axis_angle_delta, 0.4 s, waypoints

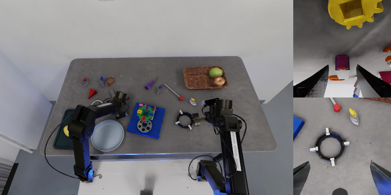R 247 -305 218, 55 10 -83, 18 -98 0, 84. L 463 198 30, 64 27 -72, -39 92 0, 38. Camera -121 -34 986, 53 2 -85, -1 -100 -3

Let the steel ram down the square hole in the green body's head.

right position: 0.0 0.0 0.0; rotation: 0.27 0.96 -0.07 0.1; gripper: 8.5
left position: 1.5 0.6 -1.4; rotation: 0.56 -0.72 -0.41 0.5; gripper: 4.0
